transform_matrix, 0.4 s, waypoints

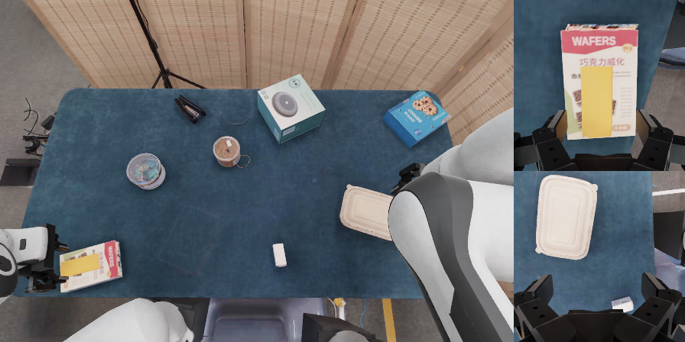R 320 -246 303, -4 1 -100, -100 -2 4, 85. L 130 502 108, -5 -9 -99, -92 -39 8, 66. Camera 163 17 844, 36 5 -93, 14 -99 0
right matrix: 0.019 -0.999 -0.037 0.320 -1.000 -0.019 0.007 -0.246 -0.007 0.037 -0.999 0.303; gripper: 0.085
left matrix: 0.395 -0.918 -0.047 0.130 -0.916 -0.389 -0.093 0.502 0.067 0.080 -0.995 0.108; gripper: 0.066

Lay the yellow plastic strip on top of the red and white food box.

left matrix: 0.382 -0.923 -0.044 0.129 -0.923 -0.379 -0.075 0.504 0.052 0.069 -0.996 0.124
